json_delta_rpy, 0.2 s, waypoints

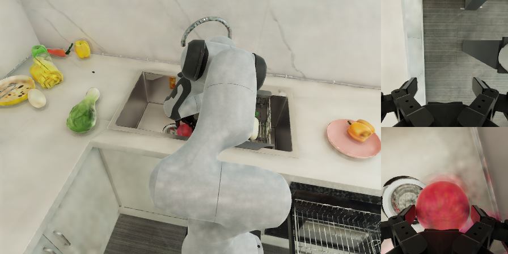R 194 -848 51, 0 1 -100, -94 35 0, 85. L 329 249 542, -1 -1 -100, -100 -2 1, 85. Camera 4 -4 1006, 13 -67 -73, -98 -20 1

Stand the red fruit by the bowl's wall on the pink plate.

{"right": {"position": {"x": 0.0, "y": 0.2, "z": 0.8}, "rotation": {"roll": 0.0, "pitch": -0.1, "yaw": -0.1}, "grip": 0.53}}
